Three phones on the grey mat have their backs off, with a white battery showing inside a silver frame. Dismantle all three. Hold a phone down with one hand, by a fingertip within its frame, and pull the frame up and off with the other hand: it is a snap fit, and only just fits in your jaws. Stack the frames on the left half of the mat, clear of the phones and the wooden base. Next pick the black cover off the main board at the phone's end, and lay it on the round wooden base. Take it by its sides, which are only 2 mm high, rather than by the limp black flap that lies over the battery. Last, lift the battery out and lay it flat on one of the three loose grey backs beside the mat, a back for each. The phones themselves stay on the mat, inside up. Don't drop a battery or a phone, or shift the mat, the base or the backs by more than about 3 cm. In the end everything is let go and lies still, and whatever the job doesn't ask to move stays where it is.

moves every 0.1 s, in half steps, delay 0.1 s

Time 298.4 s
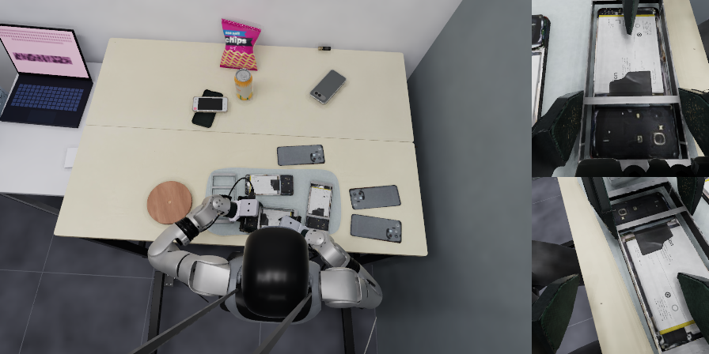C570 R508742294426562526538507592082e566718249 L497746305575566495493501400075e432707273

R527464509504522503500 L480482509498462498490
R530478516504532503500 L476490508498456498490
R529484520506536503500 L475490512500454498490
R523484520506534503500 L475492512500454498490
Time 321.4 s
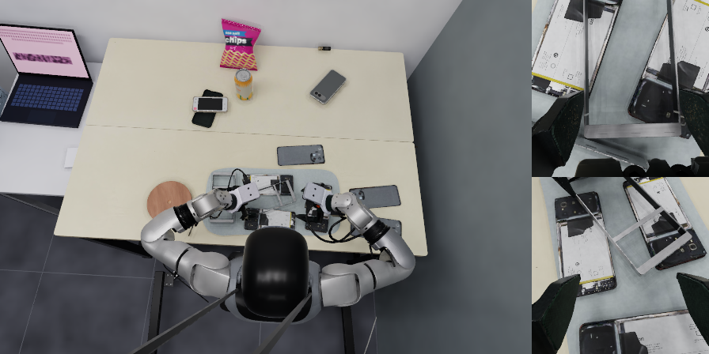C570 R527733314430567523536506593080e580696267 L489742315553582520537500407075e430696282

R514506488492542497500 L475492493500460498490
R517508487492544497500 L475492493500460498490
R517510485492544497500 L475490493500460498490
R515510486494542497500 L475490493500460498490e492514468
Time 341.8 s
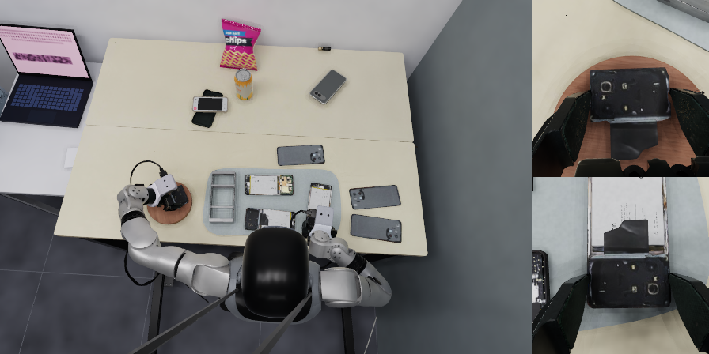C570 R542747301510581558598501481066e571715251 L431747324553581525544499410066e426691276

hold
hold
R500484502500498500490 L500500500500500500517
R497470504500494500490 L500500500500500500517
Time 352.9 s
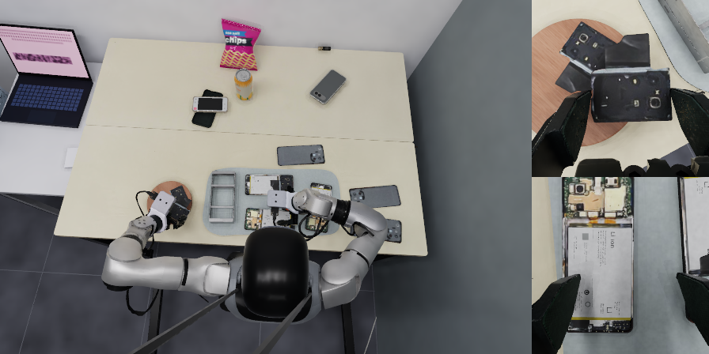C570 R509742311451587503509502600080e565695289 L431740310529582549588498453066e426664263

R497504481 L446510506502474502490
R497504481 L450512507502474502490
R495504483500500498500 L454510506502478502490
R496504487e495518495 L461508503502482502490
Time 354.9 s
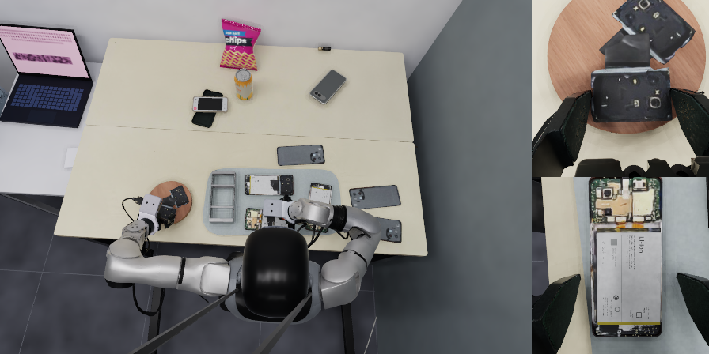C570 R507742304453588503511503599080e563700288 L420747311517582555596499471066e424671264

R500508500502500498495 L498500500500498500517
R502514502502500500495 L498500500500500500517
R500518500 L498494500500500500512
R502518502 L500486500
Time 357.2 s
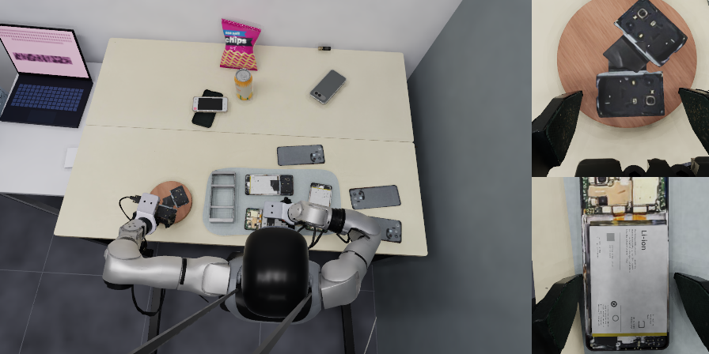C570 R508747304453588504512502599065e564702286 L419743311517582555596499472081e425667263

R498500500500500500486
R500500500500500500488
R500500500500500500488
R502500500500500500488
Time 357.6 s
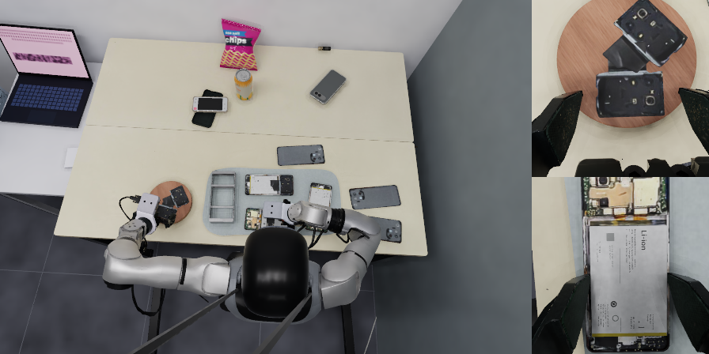C570 R507747304453588504511502599063e564702287 L419743311517582555596499472081e425667263

hold
hold
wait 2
R500488500 L529496507500510500500
R502474498 L558492515500522500500
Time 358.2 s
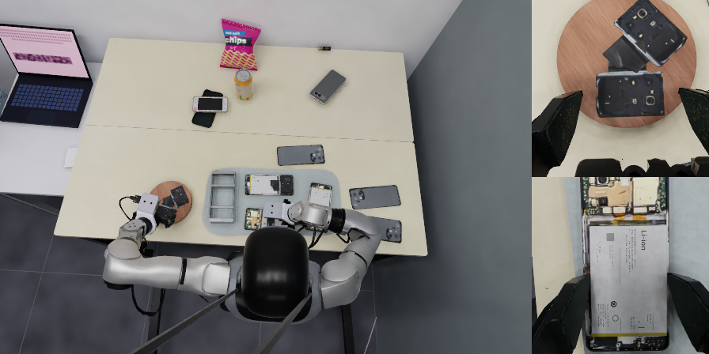C570 R508747305453588504512502599063e564701287 L420743311517582555596499471081e425667263

R500470498 L567492514498526500500
R527474495 L569492513498528502500
R556482494 L572492515498528502500
R560482493500500502490 L570492515498528500500
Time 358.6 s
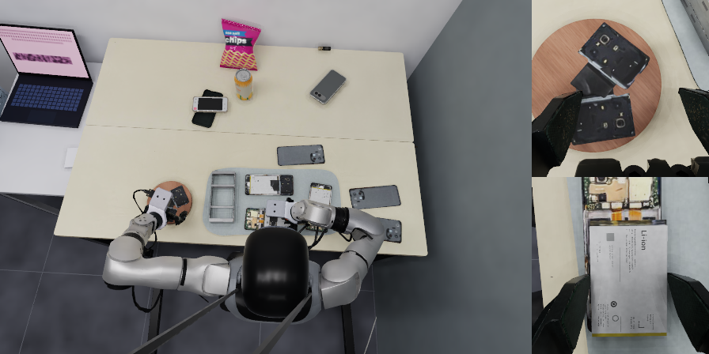C570 R512744305454589504513502599063e566699286 L431741314525582552591499459081e425666263

R557488490 L568494515498526500500
R558490492 L571496513500528500500
R570494495501500504490 L574496516500528502500
R568494494501498506490 L574498516500530502500
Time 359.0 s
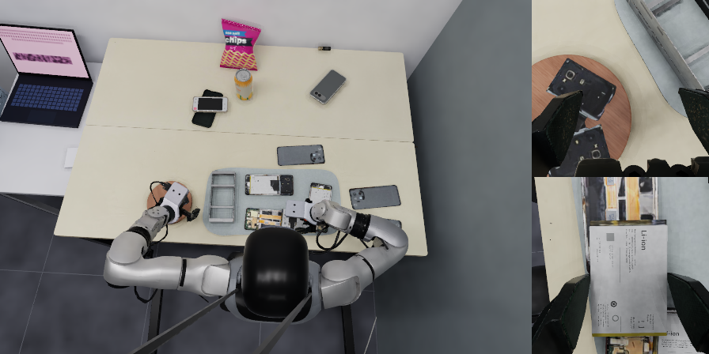C570 R525743303455589504514503599063e577691277 L442739317532582548584499446081e425667264

R568494494501498506490 L572498517500530502500
R571492501503498505490 L570498517502530502500
R573492499 L570498517502528502500
R575494502504500503490 L570498517502528502500
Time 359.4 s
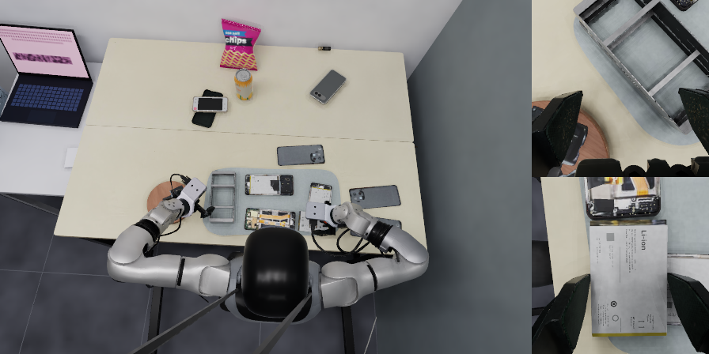C570 R541742301454589503514504599063e583683266 L456739320540582541573499431081e424673267

R577494502 L570498517502528502500
R579494502 L568498517502528502500
R581494501504502503490 L568498517502528502500
R586496500 L570498517502530502500
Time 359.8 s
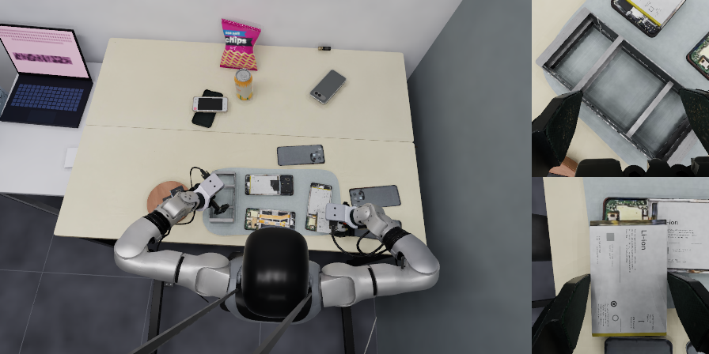C570 R553742301453588504514504599063e584677261 L467739322546582535562498422081e424679272

R557496500 L542498514502518502500
R559498499 L540498516504518503500
R570498497 L548498517504520503500
R591498494500506498490 L565496520504526501500
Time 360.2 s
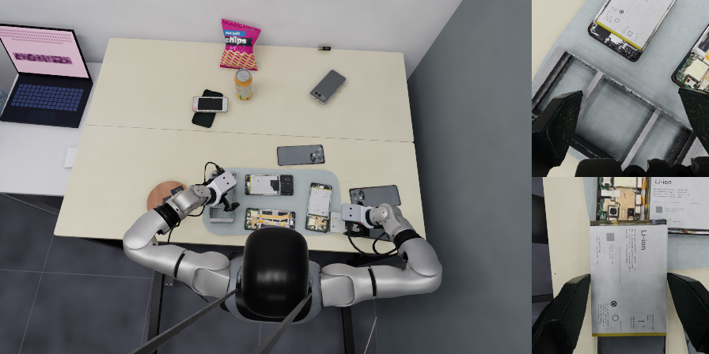C570 R565742300452588504514503599063e584676259 L478739324551581528550499413081e427685279

R564498498 L543500510500518502500
R562498497 L540504514501518504500
R568498496500506502490 L552504516502522502500e534528539
R588496496500508500490 L568502519504526501500e544532547
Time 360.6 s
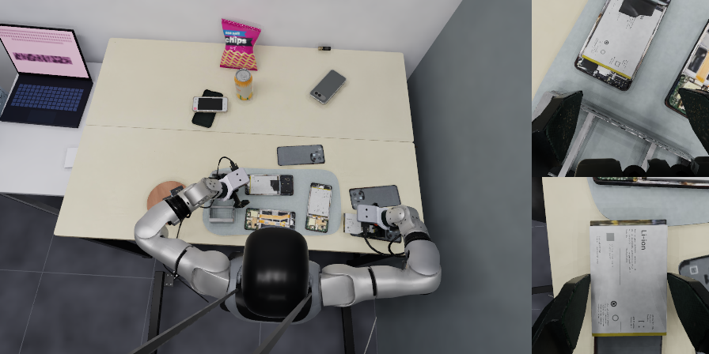C570 R575742300452588504514503599063e584678259 L485740326553582522541498409081e431689285

R576502496500508500490 L567504523504526503500
R563504499502508498490 L573500532508528501500
R544504502504506499490 L563506524506526503500
R530504503504506499490 L563510522504526503500
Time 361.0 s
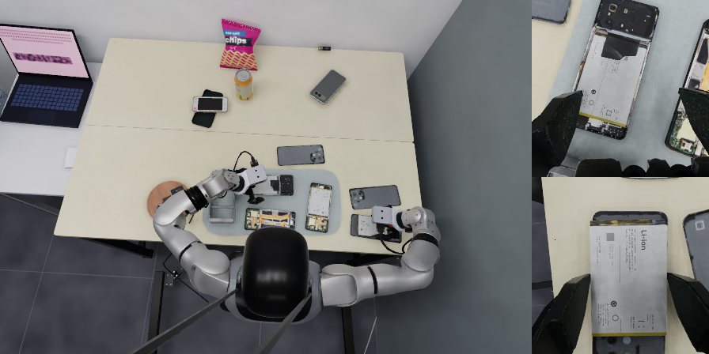C570 R585744298452587503515505599063e584684262 L498741328556582513526498403081e440694294

R520506502504506499490 L565508522504526501500
R511506504502506498490 L567506523504526501500
R512502502 L539502517506516501500
R510502500 L534498514506514501500
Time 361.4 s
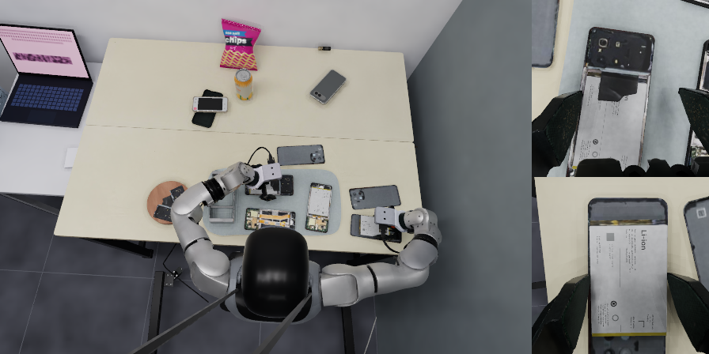C570 R586746299451587504515504599063e583688263 L509744331557582504511497401081e450695300

R510504500 L537496511504516499500
R510504500 L541494512504516499500
R510504500 L532496512506514501500
R511502498 L529494509506512501500
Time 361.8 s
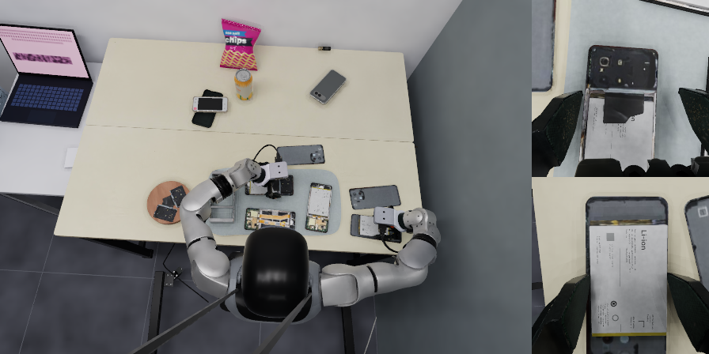C570 R587747299451587504515504599063e583688263 L513745332558582501505497400081e455696302

R510502500 L527492507506512499500
R510502500 L527492507504510499500
R511502498 L527492507504510499500
R511502498 L527492507504512501500
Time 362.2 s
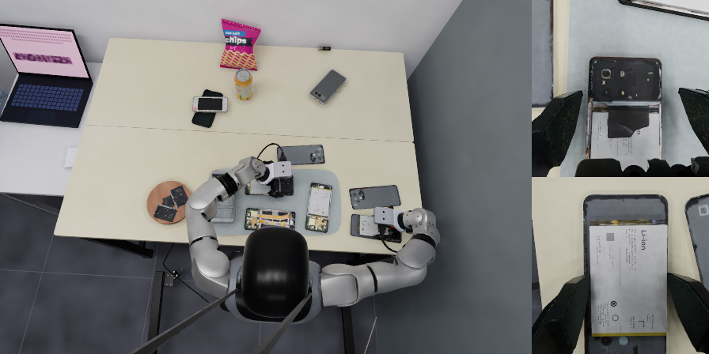C570 R587747299451587504515504599063e583689264 L516746333558581499501497400081e458696303

R511500498 L521492506506510501500
R511500498 L515490505506508501500
R511498498 L512488502504506499500
R511498498 L514488501504506499500
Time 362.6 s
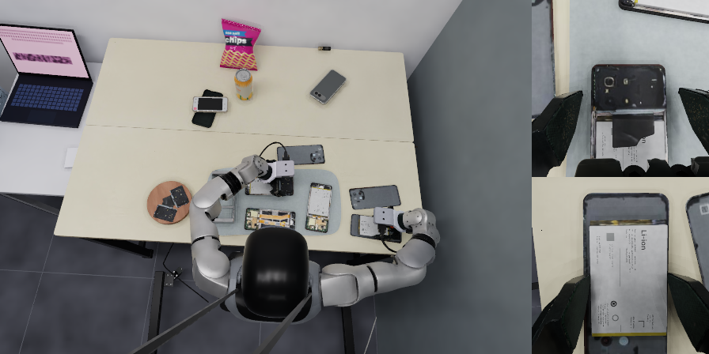C570 R587748299451587504516504599063e583689264 L517746334557582498499497400081e461696303

R509498498 L514488501504506499500
R504498499 L514488501504504499500
L510490500
L508494499
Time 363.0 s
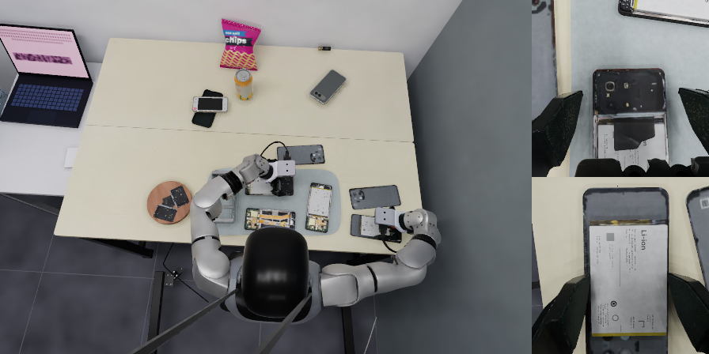C570 R588747299452588505517504599063e583689264 L518745334558582497498498400081e461695304

L506496499
hold
hold
hold
R500500500500500500519 L498500498500500500488
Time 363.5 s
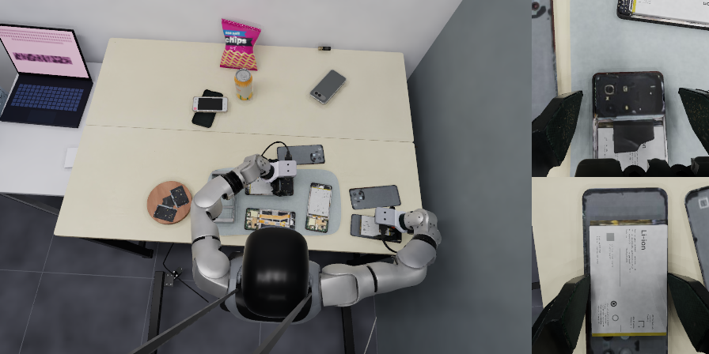C570 R588747299452588505517504598063e583689264 L519745334558582498497499400081e461695304

R500500500500500500519 L496500497500498500488
R500494500500500500513 L496506497500498500493
R500488500 L496510499
R500484500 L498514500
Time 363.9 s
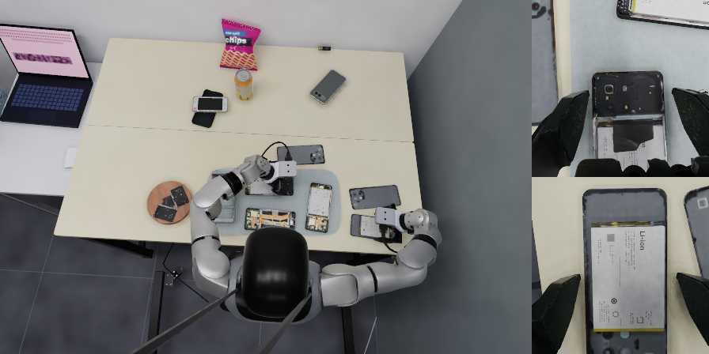C570 R588747299452588505517504598080e583688263 L518745333557582498497500400070e461695304

R498484500 L498514500
R496484501 L496518499
R496484501 L496518499
R496488501 L496514499
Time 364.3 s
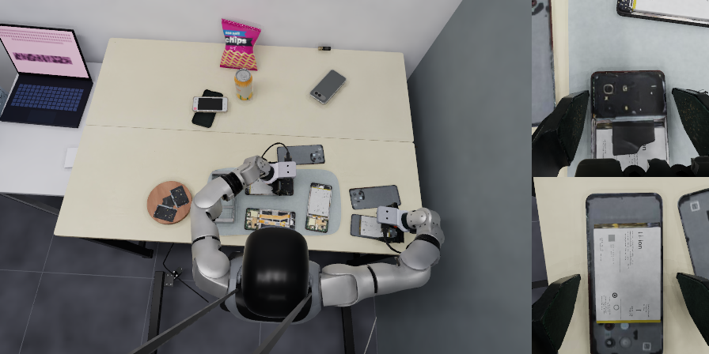C570 R588744299453588505517503598080e584686262 L519746333558581499498500400070e461696303

R498494502 L496512499
L494510497
L496510497
L494508497
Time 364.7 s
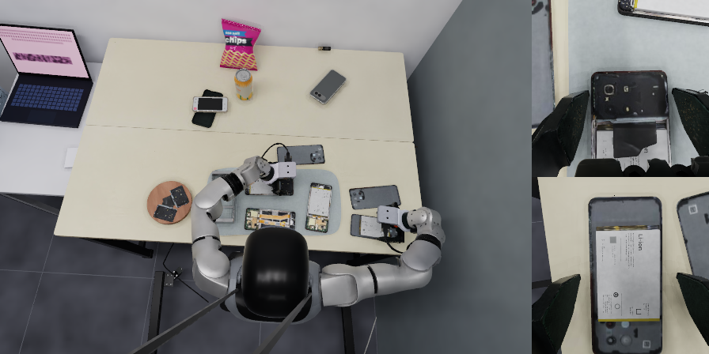C570 R588743299452588505517504598080e584685262 L519747334558581499498500400070e462697303

L494508497
L496508497
L496504499
hold
hold
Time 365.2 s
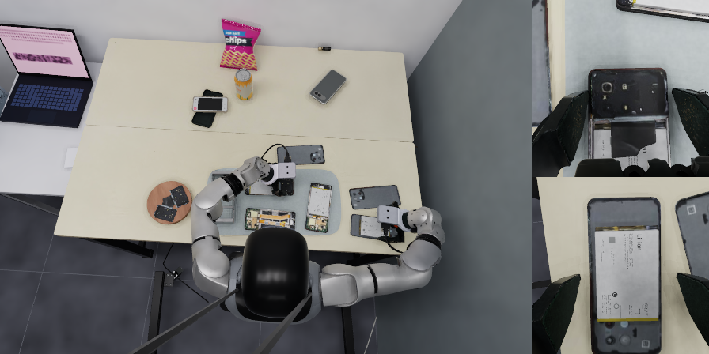C570 R588743299452588505517504598080e584685262 L518748333558582498498499400070e461697303

hold
L500502500
L500504500
L500508500
L500510498
L502508498
L502504500
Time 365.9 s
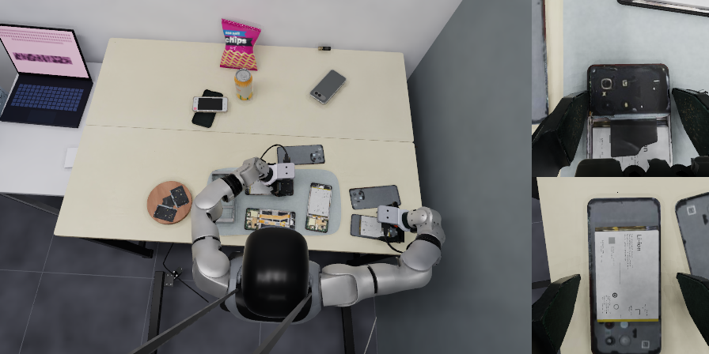C570 R588743299452588505517504598080e584685262 L518749333558582498498499400070e461697303

hold
hold
L501502496
L503502496
